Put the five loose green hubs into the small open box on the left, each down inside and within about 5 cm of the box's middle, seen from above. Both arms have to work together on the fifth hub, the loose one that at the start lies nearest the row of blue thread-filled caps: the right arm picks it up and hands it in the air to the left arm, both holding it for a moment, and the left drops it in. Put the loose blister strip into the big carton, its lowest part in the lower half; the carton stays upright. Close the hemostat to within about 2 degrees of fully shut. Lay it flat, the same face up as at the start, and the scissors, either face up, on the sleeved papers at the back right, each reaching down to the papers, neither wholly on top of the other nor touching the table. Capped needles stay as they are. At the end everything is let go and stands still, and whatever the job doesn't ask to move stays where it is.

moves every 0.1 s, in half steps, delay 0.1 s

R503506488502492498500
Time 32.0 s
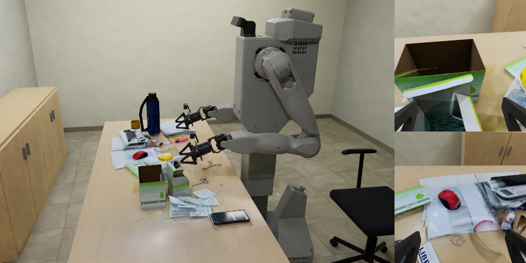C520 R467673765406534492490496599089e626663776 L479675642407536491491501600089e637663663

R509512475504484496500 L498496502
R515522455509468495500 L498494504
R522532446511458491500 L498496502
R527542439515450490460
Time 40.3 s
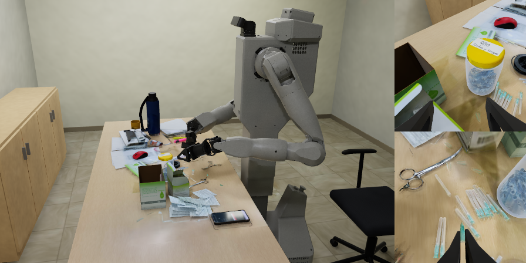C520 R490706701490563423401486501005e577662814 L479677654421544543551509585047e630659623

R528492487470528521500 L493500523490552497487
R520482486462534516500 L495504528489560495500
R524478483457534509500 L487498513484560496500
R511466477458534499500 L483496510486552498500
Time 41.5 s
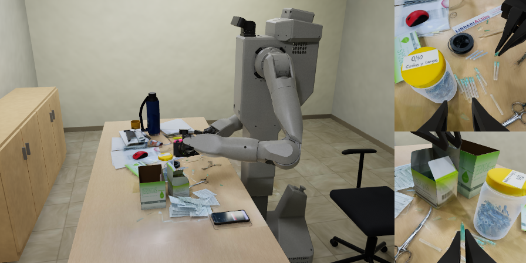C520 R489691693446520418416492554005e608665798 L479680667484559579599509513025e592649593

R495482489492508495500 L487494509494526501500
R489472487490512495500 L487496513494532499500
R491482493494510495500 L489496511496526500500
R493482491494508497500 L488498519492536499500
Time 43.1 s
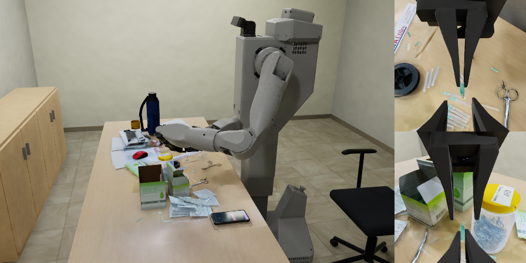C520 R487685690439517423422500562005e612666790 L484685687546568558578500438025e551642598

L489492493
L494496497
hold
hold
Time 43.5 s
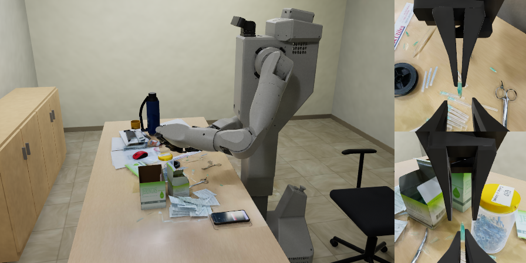C520 R487685690439517423422501562005e612666790 L483685686546568557578500438025e550640597

L502504502
L502508504
L503506506e487480487
L507506507e484474480
L500498498
L489492493
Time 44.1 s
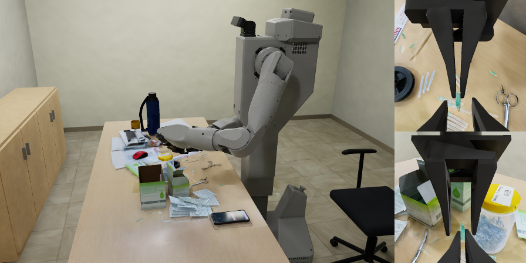C520 R487685690439517423422501562005e612666790 L485687688547568557578499438025e549638596

L494496497
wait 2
L502500504
L502500504
L500500502500500500494
L500500502500500500494e493488493
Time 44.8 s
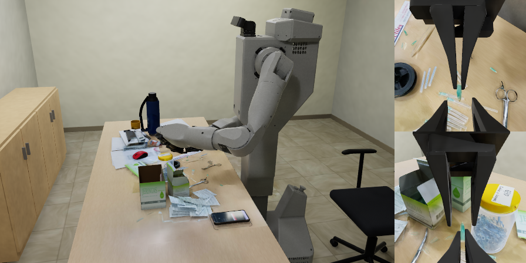C520 R487685690439517423422501562004e612666790 L484686687546568557578499438023e548637595

L500500502500500500489e493488493
L498498498500502500490
L496498496500500500491
L500500500500500500494
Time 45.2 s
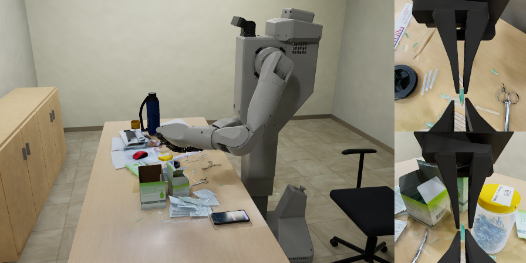C520 R487685690439517423422500562004e612666790 L484685688546568557578499438008e547636594

L502502502500500500495
L498500500500500500495
hold
hold
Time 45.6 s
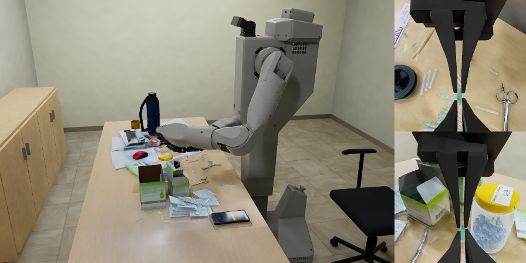C520 R486685690438517423422500563004e612666790 L485685688546568557578499438005e547636594

L500500500500500500504
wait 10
R502500500500500500538
R500500500500500500538
R500500500500500500526
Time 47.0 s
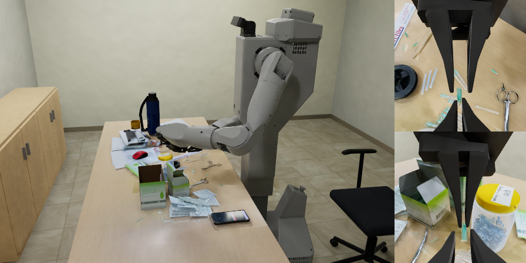C520 R487685690439517423422501562025e612666790 L484685688546568557578500438005e547636594

R500498500500500502507
R500498500
hold
hold
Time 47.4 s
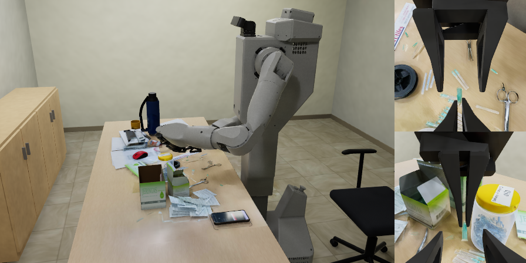C520 R487685690439517423422500562041e612666790 L484685688546568557578500438005e547635594

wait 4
L493490487500500502500
L487478474500502504500
L493480451490508515500
L495482435485512525500e504444444
L513492421478518536500e520434430
L520500406471522543500
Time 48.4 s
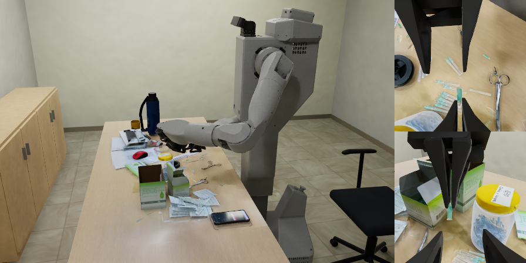C520 R487685690439517423422500562041e612666790 L484683679541577549574504433005e549630587

L519502401471524547500
L526512406471524543500
L518514407471524543500
L510514407471524543500
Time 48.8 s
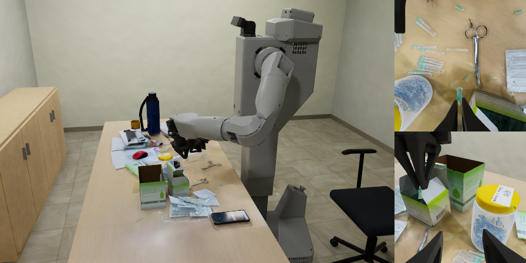C520 R487685690439517423422500562041e612666790 L486684660518595526559510420005e557619575

L498516407471524541500
L493518413472522537500
L488530426476518532500
L487542436481516526500
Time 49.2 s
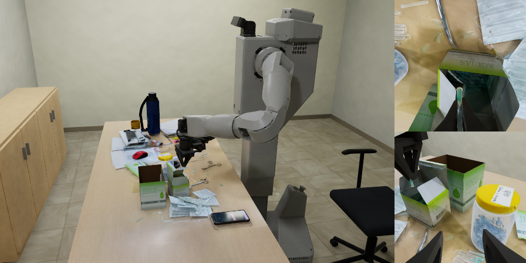C520 R487685690439517423422500562041e612666790 L483688640488599503541508409005e567612567

L490554459488512517500
L491562473493506509500
L487562487
L488562499
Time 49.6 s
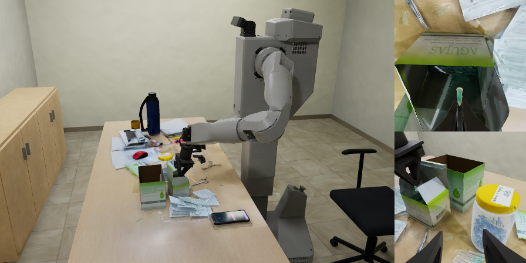C520 R487685690439517423422500562041e612666790 L480697633479598498535505407005e570612567

L491548505
L493538505
L498520504500502498514
L500508504500502500510
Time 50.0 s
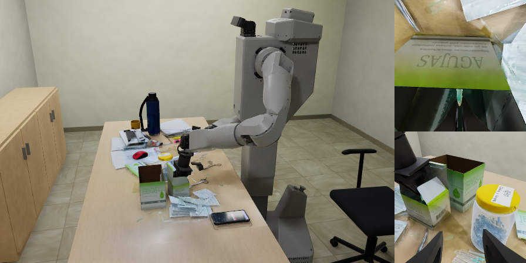C520 R487685690439517423422500562041e612666790 L478706633479598498535505407006e569616569

L502502504500502500507
hold
L504502502
L504502502
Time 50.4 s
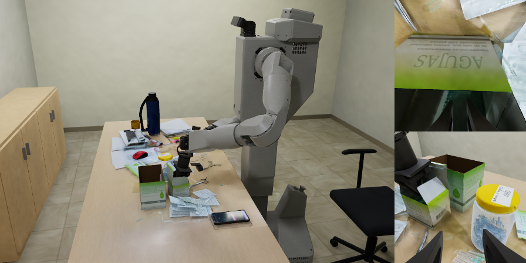C520 R487685690439517423422500562041e612666790 L478706633479598498535505407014e569617569

L504502502e506508503
hold
L502502502
hold
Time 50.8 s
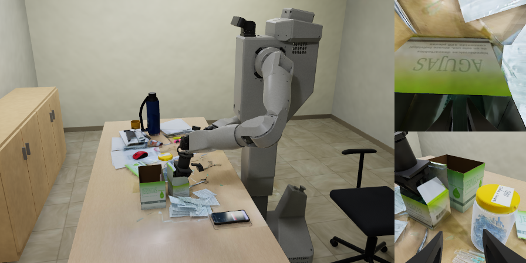C520 R487685690439517423422500562041e612666790 L478707633479598498535505406014e569617570

hold
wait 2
L502480500
L508462501
L513432505
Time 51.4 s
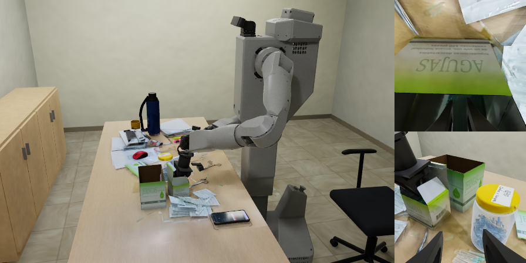C520 R487685690439517423422500562041e612666790 L479705634480598498534505406014e570617569

L517412496
L515408496498498502500
L513416495498496504500
L530448501497492506500
